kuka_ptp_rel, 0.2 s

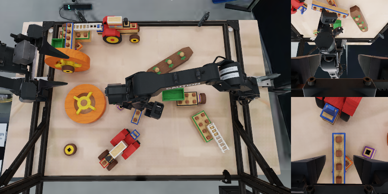R joints 6 131 117 -68 -13 117, -87 11 96, -23 9 -97, 35 94 0, 56. L joints -3 57 82 -65 -4 -3, -7 201 362, 2 -77 -64, 100 2 1, 71. Camera -172 -22 805, 20 0 -98, -1 -100 0

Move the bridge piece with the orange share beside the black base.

R: PTP_REL {A1 0.16, A2 0.11, A3 -1.43, A4 1.62, A5 0.00, A6 0.13}
R: GRIP(55.8)
L: GRIP(72.3)
